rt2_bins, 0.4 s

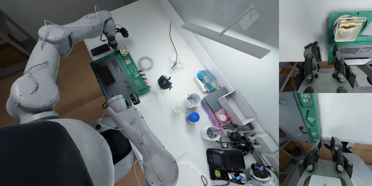R 211 185 60, 0 15 -99, 1 -99 -15, 32. L 354 627 54, 0 0 -100, 0 -100 0, 45. Camera 251 9 911, 13 25 -96, 89 -45 0

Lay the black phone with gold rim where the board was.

0 133 89 131 127 128 127 162 102 144 129 127 128 128 85
